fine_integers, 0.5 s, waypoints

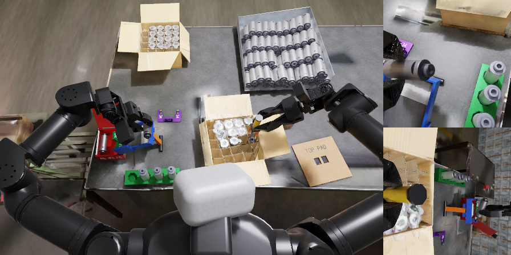R 449 -196 236, -11 81 -57, 99 15 2, 22. L 464 224 185, 12 -34 -93, -33 87 -37, 28. Camera -38 29 1153, 46 2 -89, 1 -100 -1
44896,-19616,23573,-14898,-17551,-8032,2192,46364,22382,18535,-5441,29825,-5664,2782

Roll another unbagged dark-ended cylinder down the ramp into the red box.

44742,-20540,22210,-15163,-17468,-7699,0,47303,26697,15049,-1538,28304,-6088,0
